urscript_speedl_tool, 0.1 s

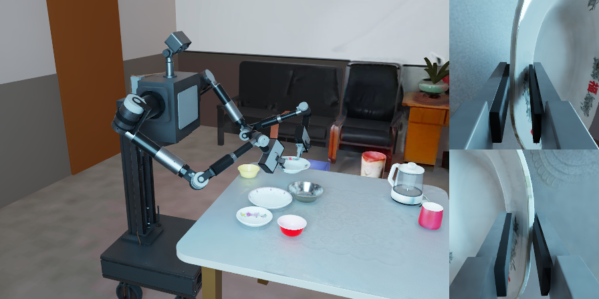R 294 793 1892, 54 73 41, -44 67 -60, 11. L 401 796 2042, -25 66 -71, -39 -74 -56, 10. Base. Head 0 46. Camera 874, 0 34 94, 100 0 0

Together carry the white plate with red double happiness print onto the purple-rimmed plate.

speedl(in_tool([0.051, 0.033, -0.163, 0.00, 0.00, 0.00]), a=5) # right
rq_move(234) # right
speedl(in_tool([0.008, 0.172, 0.033, 0.00, 0.00, 0.00]), a=5) # left
rq_move(238) # left
set_base([0.000, 0.000, 0.00])
set_head([0.00, 0.00])
